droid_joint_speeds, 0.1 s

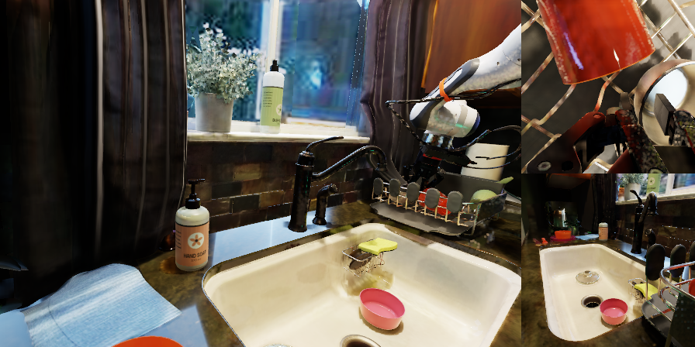R joints -29 30 -9 -95 19 126 -3, 570 -380 92, 13 13 -98, 71 68 18, 29. Camera 122 614 310, 82 -54 -20, -54 -84 7

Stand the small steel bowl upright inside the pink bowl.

[0.00, 0.00, 0.00, 0.00, 0.00, 0.00, 0.00, 0.70]
